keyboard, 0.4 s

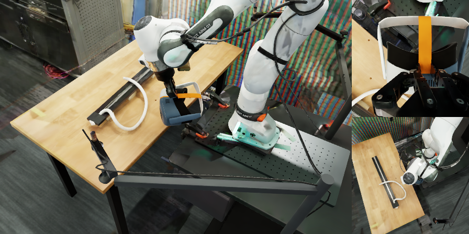R 15 809 869, 32 95 3, 9 0 -100, 26. Camera 1030, 2 73 68, 100 -2 0

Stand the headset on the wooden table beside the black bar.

> a10 w46 e7 x25
